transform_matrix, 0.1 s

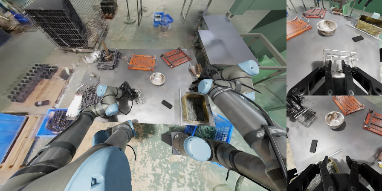R 429 -343 167, 22 39 -89, 87 -50 -1, 66. L 371 121 89, 30 -59 -75, -84 -54 8, 39. Camera 66 6 753, 41 6 -91, 6 -100 -4
right matrix: 0.450 0.866 0.218 0.429 0.772 -0.500 0.393 -0.343 0.449 -0.009 -0.893 0.167; gripper: 0.066
left matrix: 0.451 -0.840 0.302 0.371 -0.603 -0.536 -0.591 0.121 0.658 0.085 -0.748 0.089; gripper: 0.039

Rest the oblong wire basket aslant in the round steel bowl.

right matrix: 0.449 0.866 0.218 0.429 0.772 -0.499 0.394 -0.343 0.450 -0.009 -0.893 0.167
left matrix: 0.451 -0.840 0.301 0.371 -0.603 -0.536 -0.591 0.121 0.658 0.085 -0.748 0.083; gripper: 0.006
